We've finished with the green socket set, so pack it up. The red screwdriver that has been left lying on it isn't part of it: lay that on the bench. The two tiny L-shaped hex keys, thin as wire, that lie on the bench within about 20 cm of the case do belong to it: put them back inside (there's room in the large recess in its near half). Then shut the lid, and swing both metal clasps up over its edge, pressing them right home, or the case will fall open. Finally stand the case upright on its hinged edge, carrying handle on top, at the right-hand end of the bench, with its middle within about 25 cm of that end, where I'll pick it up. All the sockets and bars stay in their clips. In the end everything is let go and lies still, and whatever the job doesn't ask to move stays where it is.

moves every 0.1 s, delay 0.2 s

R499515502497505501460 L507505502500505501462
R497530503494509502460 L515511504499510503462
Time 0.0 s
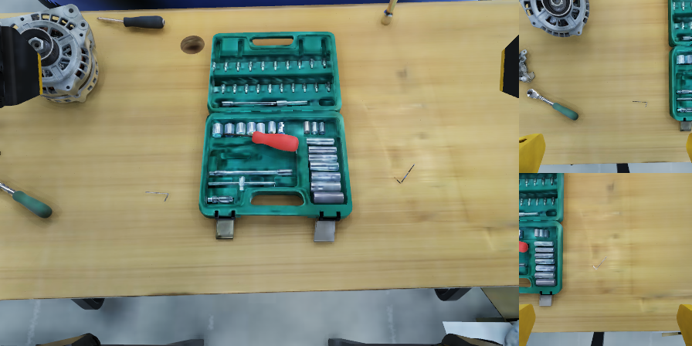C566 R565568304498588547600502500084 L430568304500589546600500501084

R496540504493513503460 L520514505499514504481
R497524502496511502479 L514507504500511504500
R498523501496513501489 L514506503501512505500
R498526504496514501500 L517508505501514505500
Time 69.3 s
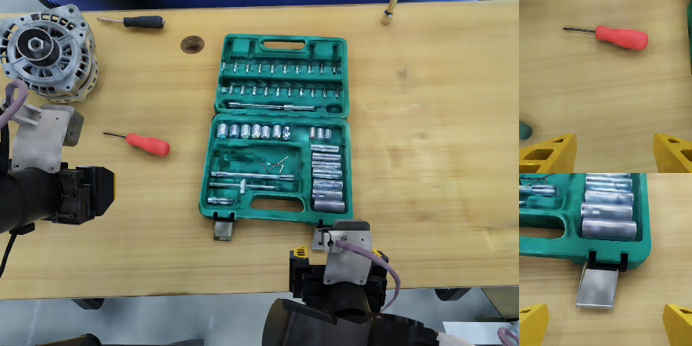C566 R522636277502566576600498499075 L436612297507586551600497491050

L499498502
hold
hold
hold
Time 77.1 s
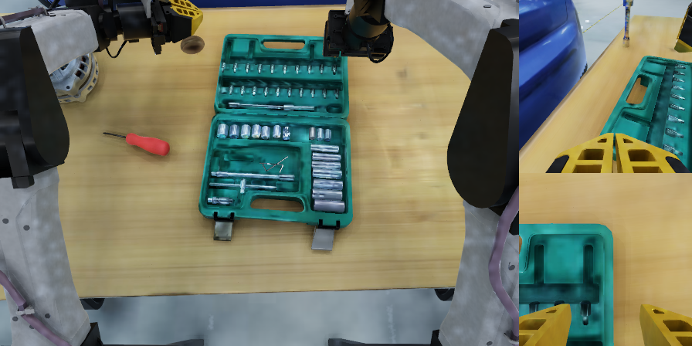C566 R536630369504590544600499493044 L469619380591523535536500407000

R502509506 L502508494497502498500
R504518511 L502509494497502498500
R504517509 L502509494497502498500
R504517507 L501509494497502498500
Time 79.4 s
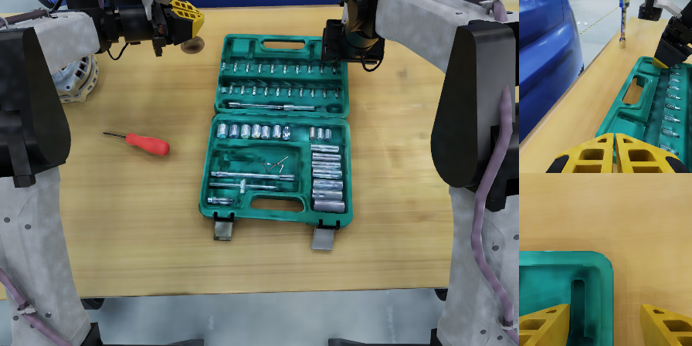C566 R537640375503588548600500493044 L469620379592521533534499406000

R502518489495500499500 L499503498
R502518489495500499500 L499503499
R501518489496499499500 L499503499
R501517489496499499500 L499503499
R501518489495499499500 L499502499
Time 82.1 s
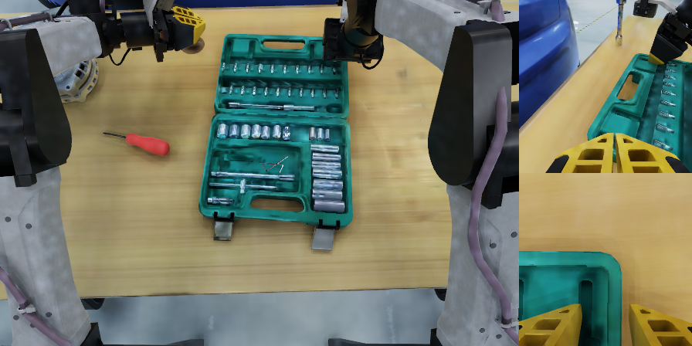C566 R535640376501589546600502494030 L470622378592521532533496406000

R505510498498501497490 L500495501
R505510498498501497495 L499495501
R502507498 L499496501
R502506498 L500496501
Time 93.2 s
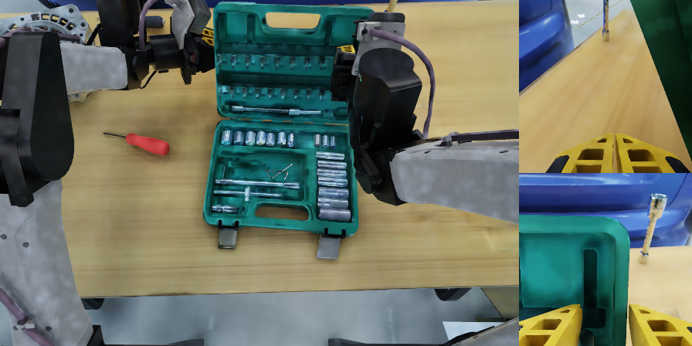C566 R535610349510526596599496491029 L482621366591524535536497407000

R489472458505500504500 L499475471500503498500
R489478458505499505500 L496482469
R488483458505499505500 L492489468
R489486460504499505500 L489494471
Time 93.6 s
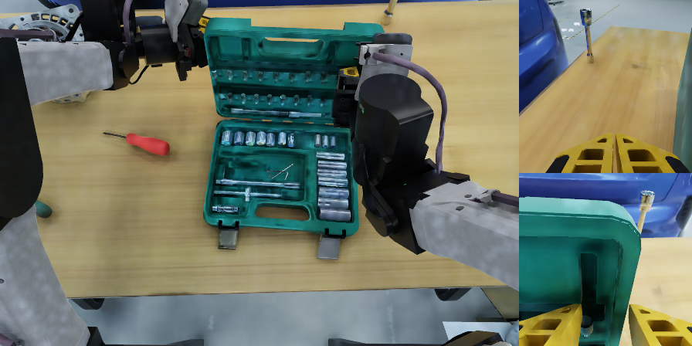C566 R534607335511527595599493490029 L485609355593521530531499405000

R489491461504499505500 L488498471
R488495462504499506500 L487502470
R489495468504498506500 L487505475499497501500
R489496475503498507500 L472508489499497501500
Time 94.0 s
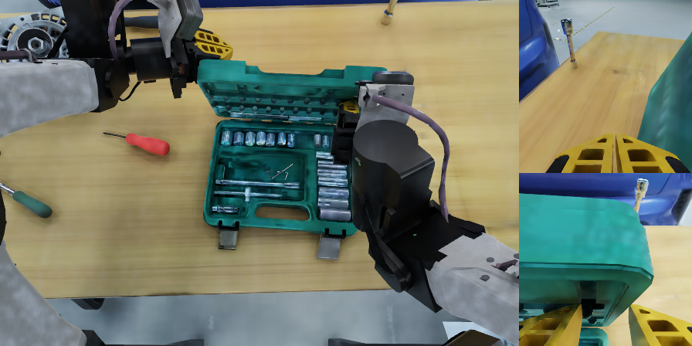C566 R533609321513530595599491490029 L484605342594520529530498405000

R489497479502498508500 L457509502500496502500
R489499480502499508500 L446510508501495502500
R490495486503498508500 L454504513506496502500
R490498485500499508500 L456498514509496503540
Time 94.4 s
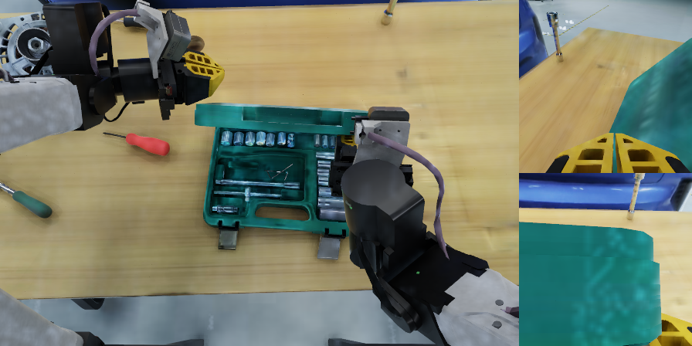C566 R533615312513534593599490490029 L477607335594522527530489405000

R489503482497499509500 L452500512507495504540
R489502483498499510500 L453503511506495504534
R492503483498501511500 L458503507506490508511
R494506480496502510500 L465506500502485511505
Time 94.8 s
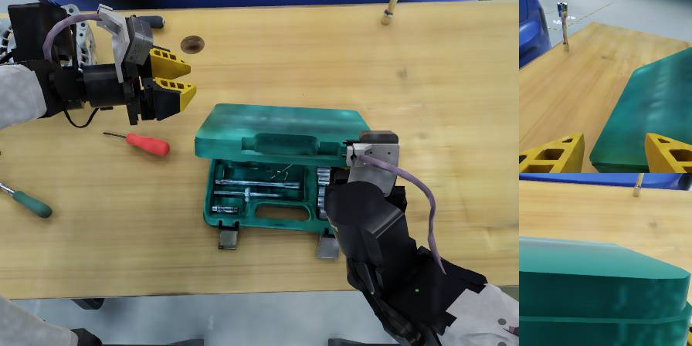C566 R531621306510543590599490494029 L467606334593523529533487406045

R494509477496503510500 L467509490494480513500
R493508477498504511500 L466511486488476514500
R493506479498505511500 L465516487485474514500
R494505482498505511500 L464520487483473514500
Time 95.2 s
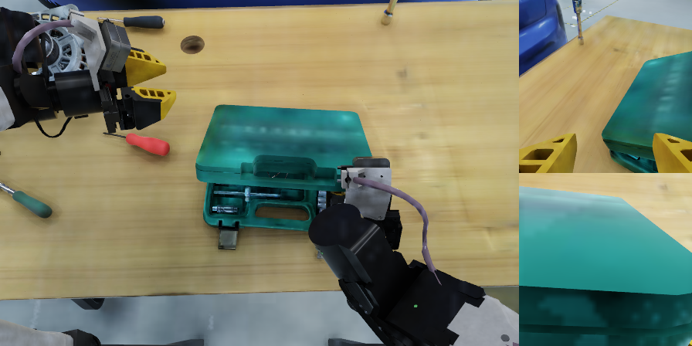C566 R530630297509555583599489496029 L462603329587530540543494410050

R494504485498506511500 L462522486481472514500
R493505486498505510500 L461521486481472514500
R492502486499505509500 L461520485482472514500
R492498487500505509500 L460520485483471515500
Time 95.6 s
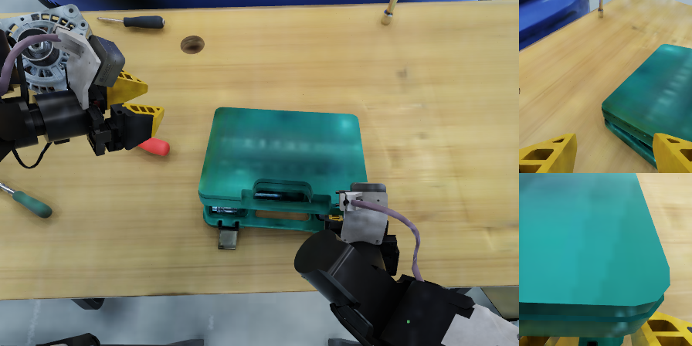C566 R530637289510564576599490496029 L457604321573546551561489422050

R491497484501503508500 L460520484483471515500
R490497481501502508500 L459520483482471515500
R488497478501501508540 L460520482482471514500
R484491480504503510540 L460519482482471515500
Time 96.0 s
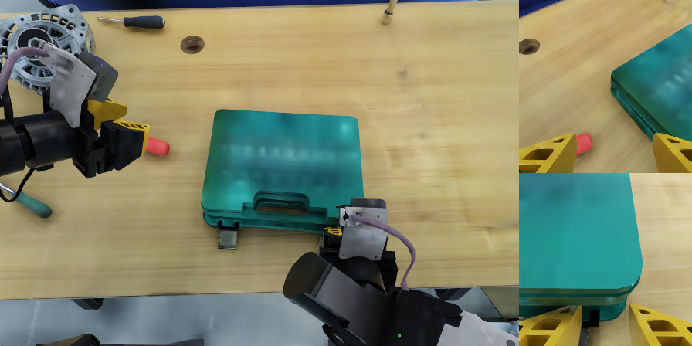C566 R530639282511567574599489495029 L451605314555561558578488438050

R476486487506505511527 L462518484484473514500
R469485491505505512508 L466517487486476513500
R468485493504505512500 L469516489488479511500
R469485495505504513500 L472516490488482509500
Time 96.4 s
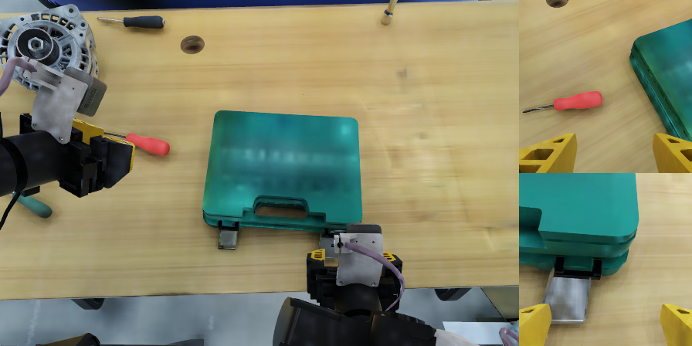C566 R528640276512567573599487495075 L445606307535573559590491457050

R473485499505504513500 L476514494491486507500
R480485502505503512500 L477513495491487507500
R484485504505502510500 L478512494491487507500
R485486504505501509500 L478511492491487507500
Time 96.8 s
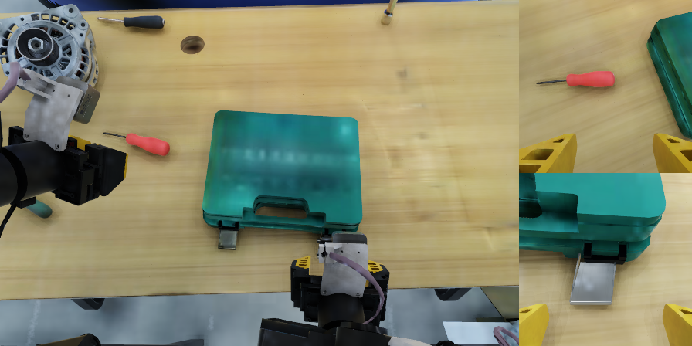C566 R524639273513567573599490492075 L442608305526578558594493467050

R485486504505500508500 L478509493492487507500
R485486504505500508500 L478508494492487507500
R485486504505500508500 L478509494492487507500
R486486504505500507500 L479508496493489507500
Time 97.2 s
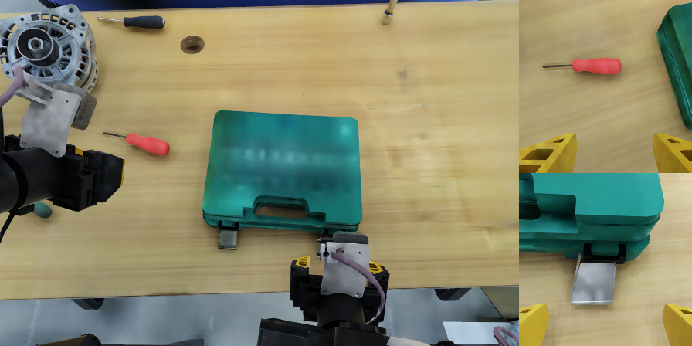C566 R524639273513567573599491491075 L441609302520581555596494473050

R486486504505500507500 L481506499495491506500
R486486504505500507500 L482506500496492505500
R485486504505500508500 L484505501496493505500
R485486504505500508500 L484505501496493504500
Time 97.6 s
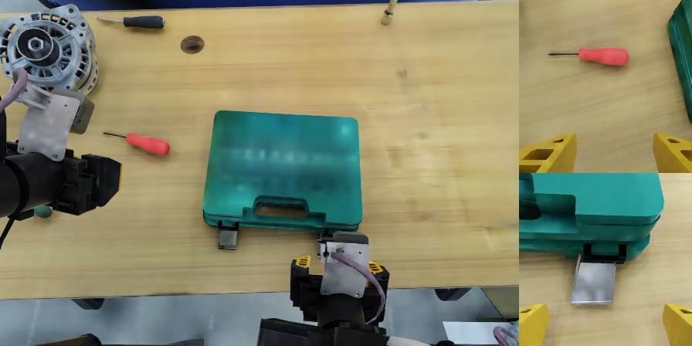C566 R524639273513567573599491491075 L440609300516583554597496477050

R488487504504500506500 L485506501496494504500
R489487504504500506500 L484506501496494504500
R489487504504500506500 L484506501496494504500
R489488504504500506500 L484506501496494504500
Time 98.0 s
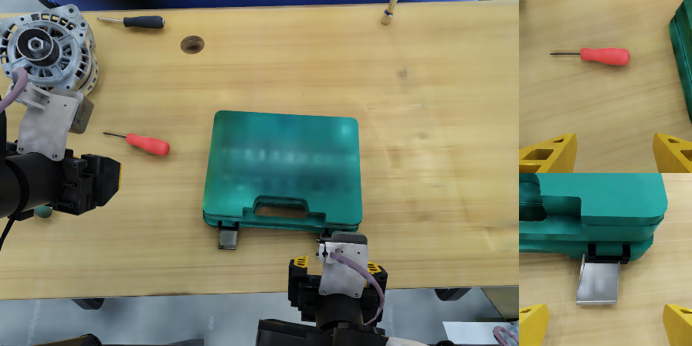C566 R523639273512567573599492491075 L440609300515583554597496478050

R489488504504500506500 L484506501496494504500
R489488504504500506500 L484506501496494504500
R489488504504500506500 L487505501496495503500
R490488504504500506500 L490503501497496502500
R490488504504500506500 L494499502499498502500
R490488503504500506500 L495497503
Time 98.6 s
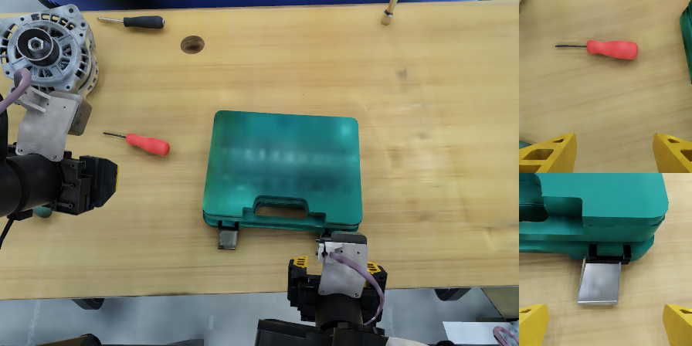C566 R523639273512567573599492491075 L437611300512585551598498481050

R490488504504500506500 L496497503
R490488504504500506500 L497497503
R490488504504500506500 L497496503
R490488504504500505500 L497496503
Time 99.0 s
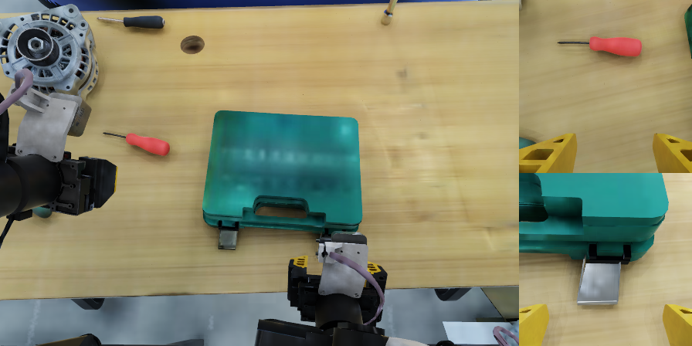C566 R522639273511567573599493491075 L437612300511586550598499482050

R490488504504500505500 L497496503
R490488504504500506500 L497496503
R490488504504500506500 L497496503
R490488504504500506500 L497496503
R490488503504500505500 L498496503
R490488503504500505500 L499496503
R489488504504500506500 L499497502
R490488504504500506500 L499497502
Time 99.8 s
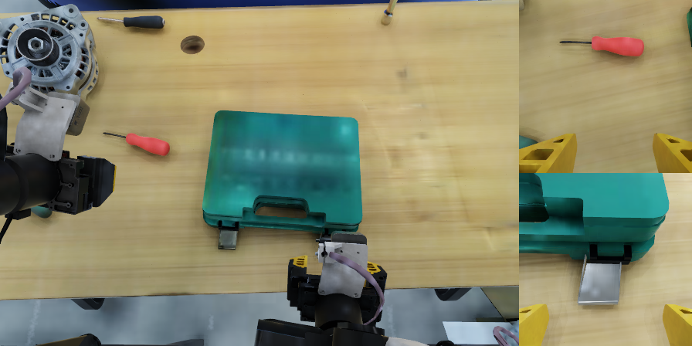C566 R522639273511567573599493491075 L436612300510586550598499482050

R490488504504500505500 L499497502
R491488504504500505500 L499497502
R498494509504498506500 L499497502
R505498514504497506500 L499497502
R510500512503496502500 L499497502
R511507506502496496500 L500498501
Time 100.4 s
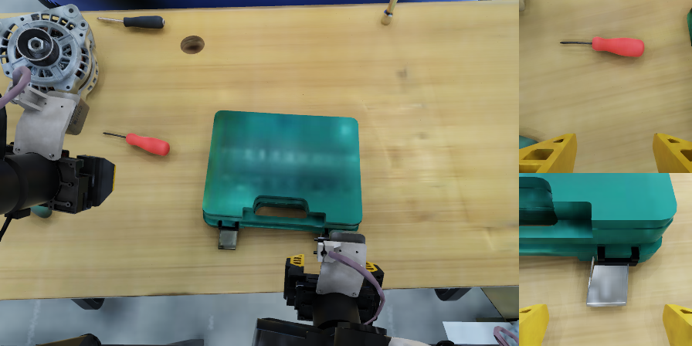C566 R521638275506566575600501491075 L436611300510586550598499482050

R504511503501496497500
R504514502501498498500
R506514501
R505511500
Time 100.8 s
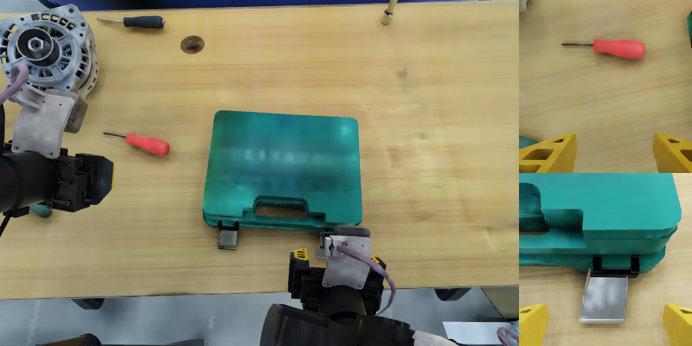C566 R522642277505565575600499495075 L436611300510586551598499482050

R504506501
R503505501
R503507501
R505509500
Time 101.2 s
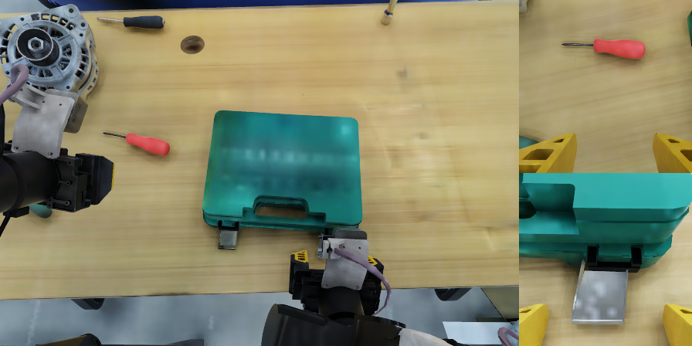C566 R522645277504565576600499495075 L436611300510586551598499482050

R507512498
R508512496497500497500
R508512494496499498500
R508511493494499498500
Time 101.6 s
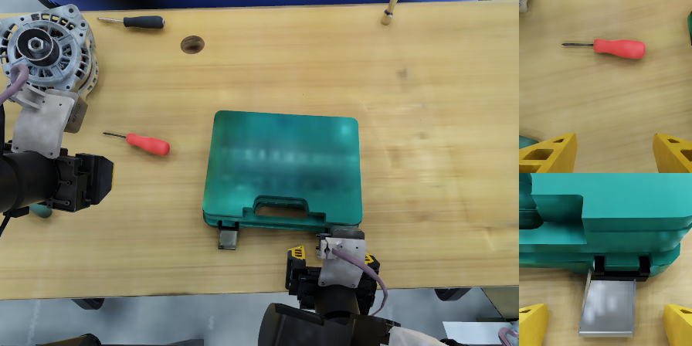C566 R522645279505561579600500493075 L436611300510586551598499482050

R508511493494498498500
R507512492494498498500
R508512492494498498500
R508512492494498498500
R508512492493499498500
R508512492493499498500
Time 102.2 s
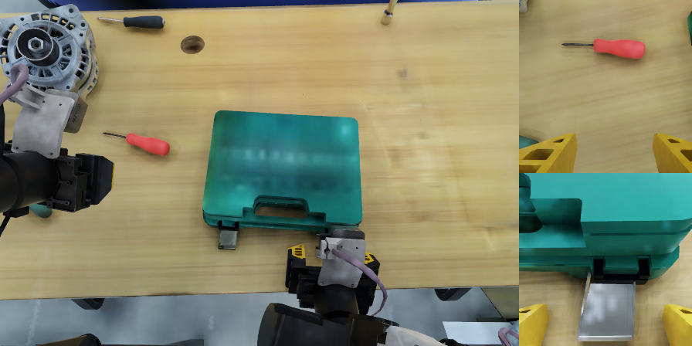C566 R522645279505560580600500493075 L436611300510586551598499482050

R507511492494499498500
R503508496494498498473
R500505500494499498473
R499505500493498498460
R499505498494498499460
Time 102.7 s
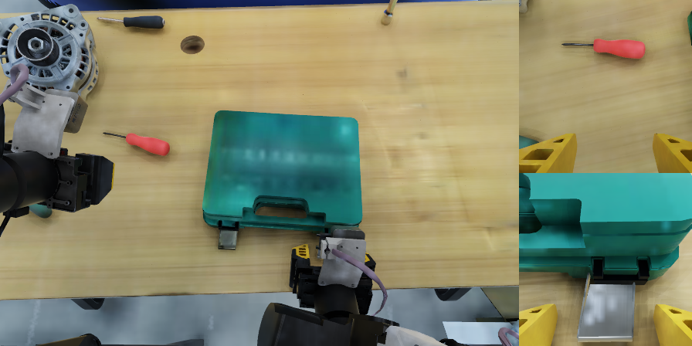C566 R522645280506560580600500493050 L436611300510586551598499482050

R499506496494497499464
R498505496495497499466
R499505496495497499466
R498505496495497499466
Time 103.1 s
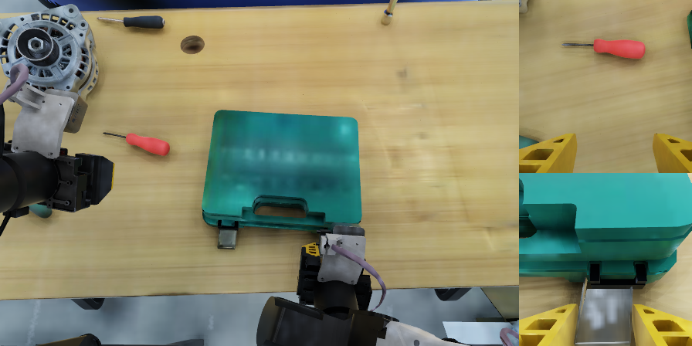C566 R522645280507561579600500492034 L436611300510586551598499482050

R498501496487497500490
R498497495480497500490
R497495494474496502490
R494494495474495503490
R492494496475494503490
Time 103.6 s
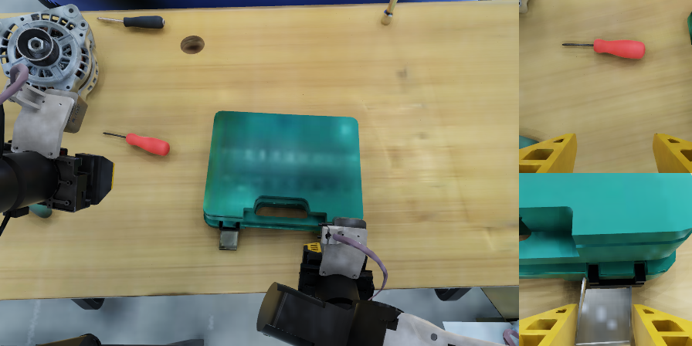C566 R523644279509573568599498489033 L436611300510585551598499482050

R492494496476494504490
R492493497476494504490
R491493497475494505490
R491493498476494506490
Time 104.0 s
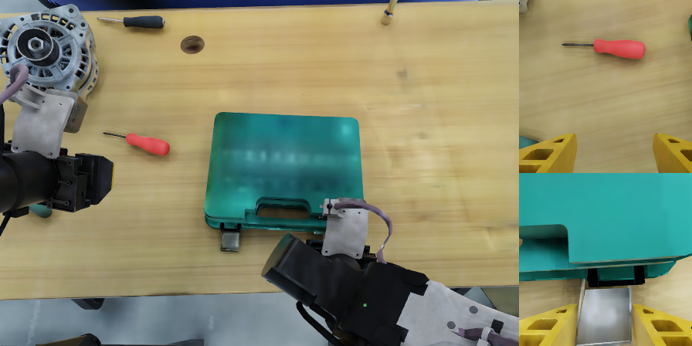C566 R524643279508588546599496489033 L436611300510585551598499482050

R490493498476494506490
R490492498476495506490
R490492499476495507490
R490492499476495508490
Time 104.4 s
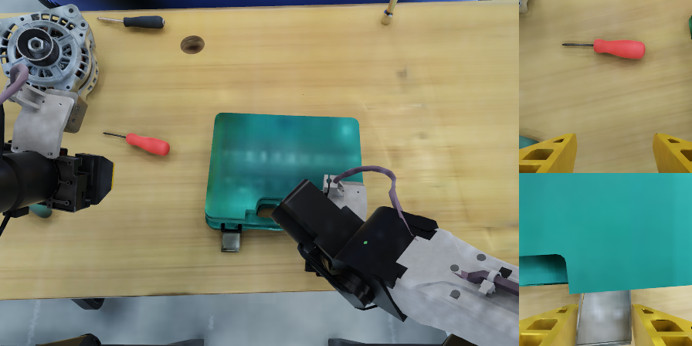C566 R524641279508598521599494490033 L436611300510585551598499482050

R490492500477496508490
R490492501477496508490
R490492501477497508490
R490492502478497509490
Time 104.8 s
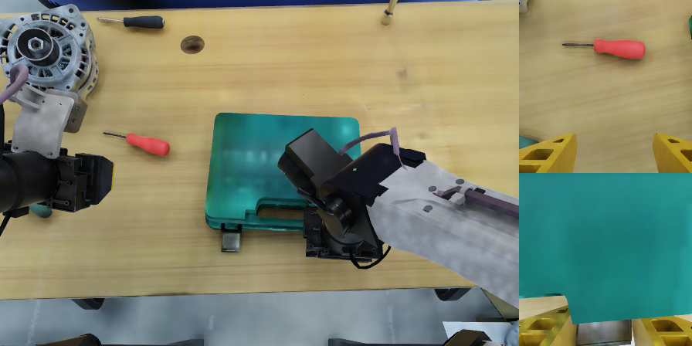C566 R524640279506600494599493492033 L436611300510585551598499482050

R490492502478498509490
R491495501484499508490
R492499500490501507490
R493499497494503506517
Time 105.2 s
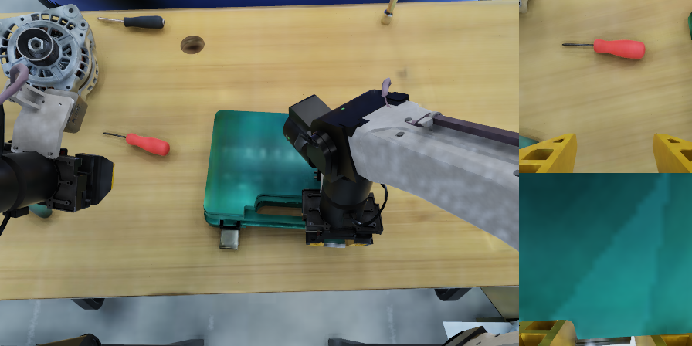C566 R523638281505596474600494497034 L436611300510585551598499482050

R493498496494503506517
R493498496495503506514
R493497500498502505500
R494497500499501504500
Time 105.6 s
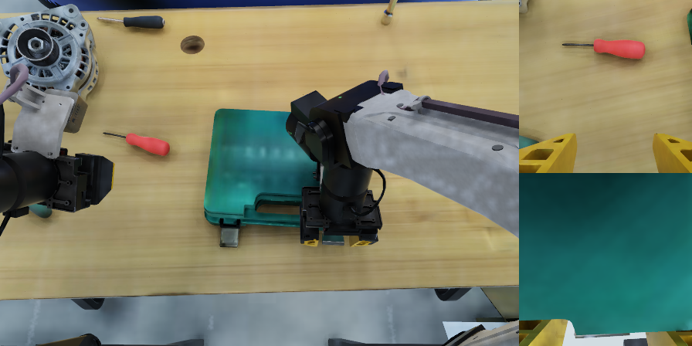C566 R523638280503595469600496496049 L436611300510585551598499482050

R494497500499501504500
R494499496506501503500
R494500491514501503500
R496500486519501502500
R498497484522501500500
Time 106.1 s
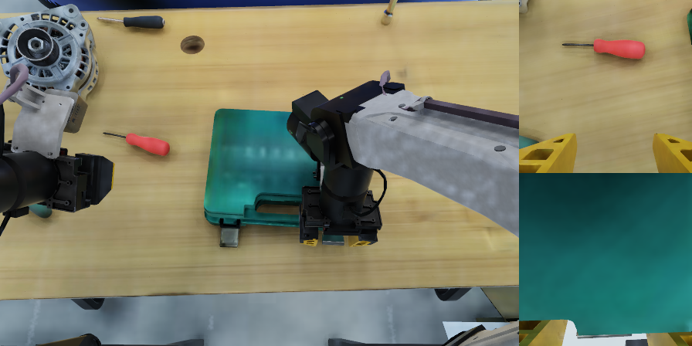C566 R522639280500597474600498495049 L436611300510585551598499482050

R500497489524502499500
R502498490525503497500
R503499490525504497500
R504499491526505497500
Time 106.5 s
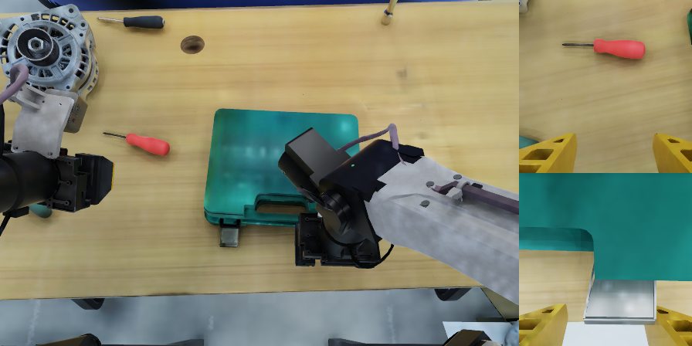C566 R520640274500600496600500498049 L436611300510585551598499482050

R505498497519505498500
R505497503512506499500
R504496507508505500460
R502496505506503500460
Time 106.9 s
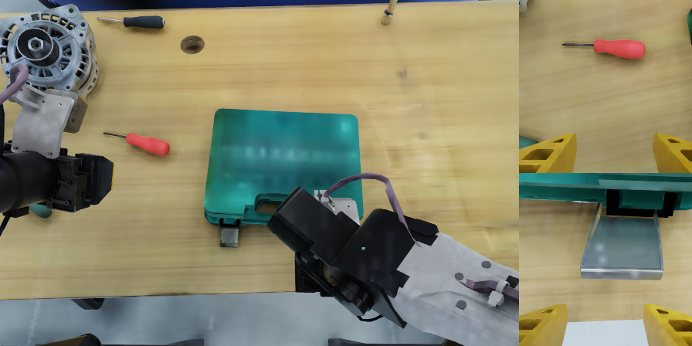C566 R521641270503599514600498497049 L436611300510585551598499482050

R501496503505501501480
R500496503504501501500
R500496502504501501500
R500496502504500501500
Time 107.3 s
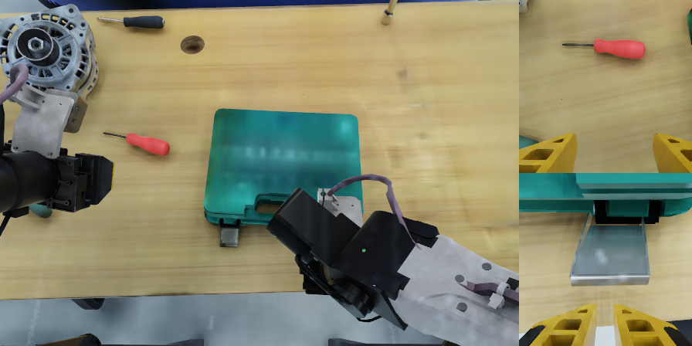C566 R521641271504599516600497495009 L436611300510585551598499482050

R500494512504500501500
R501493520504500501500
R500491525504500501500
R497489527504499502500
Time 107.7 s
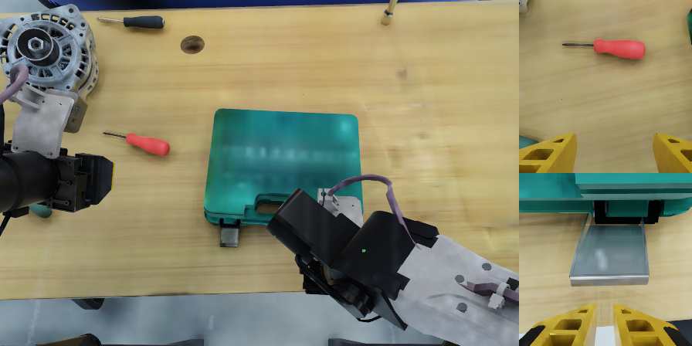C566 R522641272505599515600496494009 L436611300510585551598499482050

R494487526505498503500
R494487523505497503500
R493488520505498503500
R493488519505498503500
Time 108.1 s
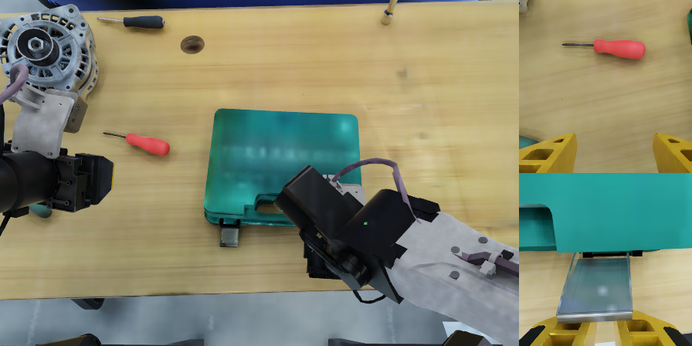C566 R523640277505599515600496493009 L436611300510585551598499482050

R493488518505498503500
R494488519505499503500
R494488519505499503500
R494489517504499503500
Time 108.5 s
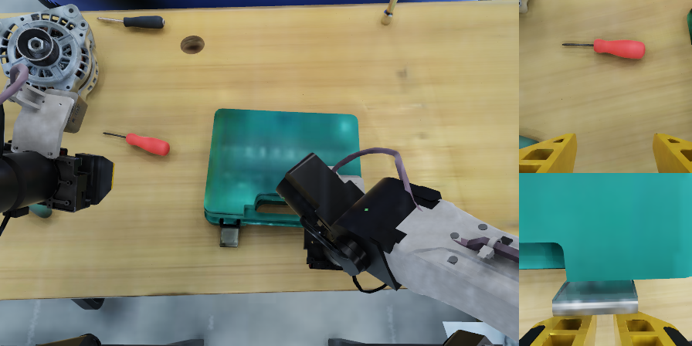C566 R523640279505599515600496494009 L436611300510585551598499482050

R493490514504499503500
R493490512504499503500
R493490511504499503500
R493490511504499503500
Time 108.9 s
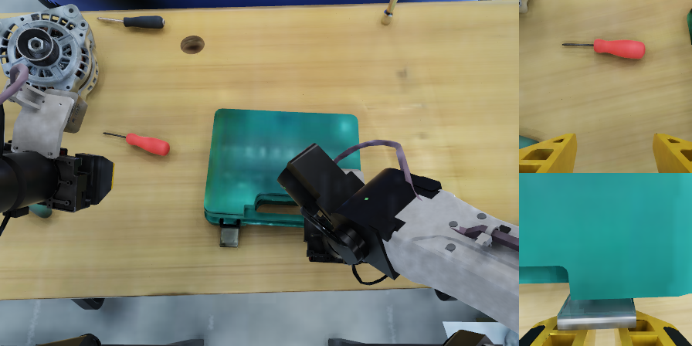C566 R523639281505599515600495494009 L436611300510585551598499482050

R493490511505499504500
R493490511505499504500
R494490510504500503500
R494490510504500504500
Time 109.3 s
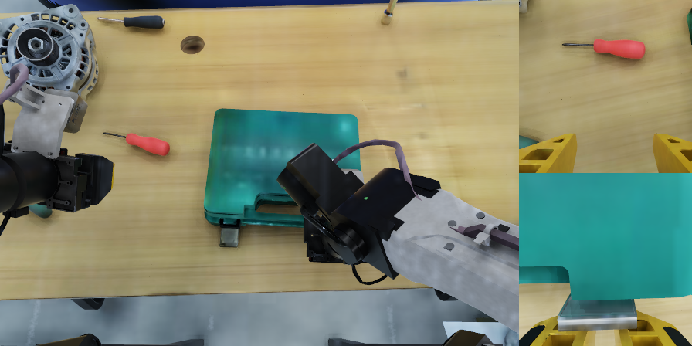C566 R523640281505599515600495495009 L436611300510585551598499482050

R494490511505500504500
R493490511505500504500
R494490511505500503500
R494490510505500503500
R494490511505500503500
R494490511505500503500
R494490511505500503500
R494490511505500503500
R494490511505500503500
R494490510505500503500
R494490510504500503500
R495491509504500503500
R496492509504500502500
R497492508504500502500
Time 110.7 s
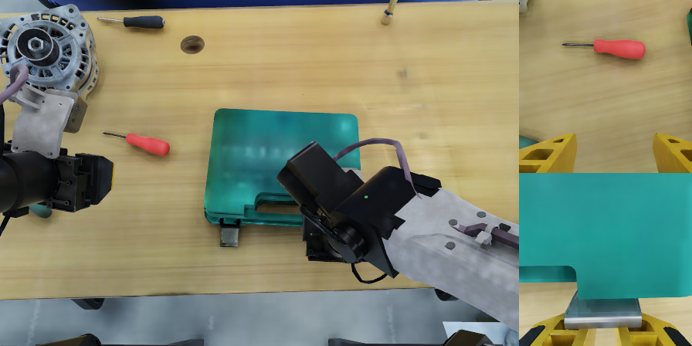C566 R523639281504599515600497495009 L436611300510585551598499482050

R497492508504500502500
R497492508504500502500
R497493508504500502500
R496485497504500502500
R496478484504500501500
R497468480503501501500
R498465479
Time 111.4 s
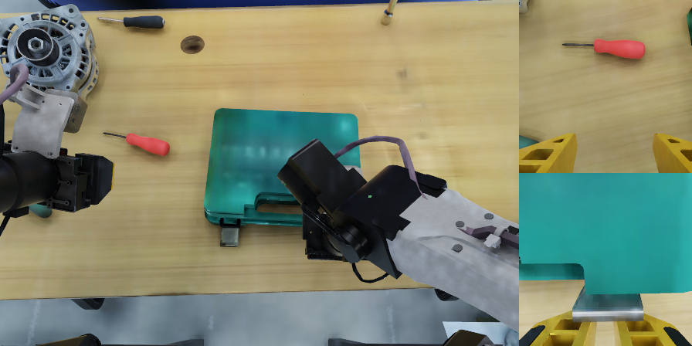C566 R522635281502598518600499496009 L436611300510585551598499482050

R499474487
R500481494502499500529 L512506493503499499526
R504487496500495499529 L524512487505498499526
R506486496500492499515 L533518480505497498513
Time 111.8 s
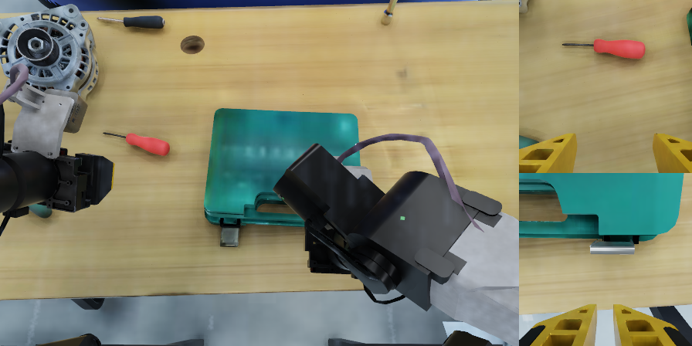C566 R521625276501598520600500496022 L436611301509585552598500483063

R505489497500492499500 L522518483502495498500
R507494498500490500500 L520519484502493499500
R509498497499487499500 L523521483503492500500
R510499496499484499500 L528524479504492499500
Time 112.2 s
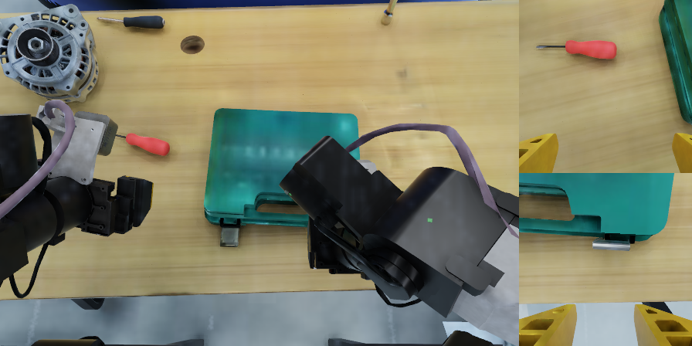C566 R522621277499598522600500502037 L447614295511580559598500481075

R507502493498486499500 L515519485502490499500
R507504492497485499500 L513518486503489500500
R509506491496483499500 L518519486505489500500
R510506491496482500500 L524522482506490500500
